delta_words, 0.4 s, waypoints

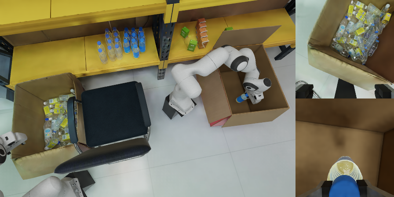R 897 1435 554, 1 100 2, 29 2 -96, 30. L -781 1045 69, 0 100 -2, 78 1 62, 78. Camera 1734, 0 94 34, 100 0 0

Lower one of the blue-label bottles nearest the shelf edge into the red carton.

R right 25 down 87 near 12 tipnear 1 cw 3 tipright 1 close 30 L right 0
